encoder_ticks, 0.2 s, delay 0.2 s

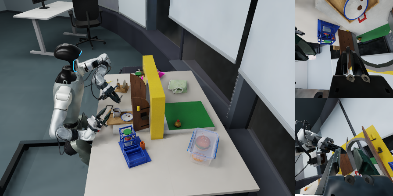R joints 4 -47 42 -9 90 -70 53, 218 -165 183, 63 37 68, 72 -61 -33, 28. L joints -116 33 -81 -19 41 -19 -66, 279 -94 194, 65 -40 -64, 62 77 14, 8. Camera 367 -1108 909, 6 82 -57, 100 -8 0
2088,1513,2528,1951,3067,1253,2650,28,725,2421,1123,1829,2515,1832,1302,8

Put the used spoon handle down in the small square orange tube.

2089,1514,2527,1951,3066,1254,2650,29,663,2384,1066,1820,2621,1721,1317,0
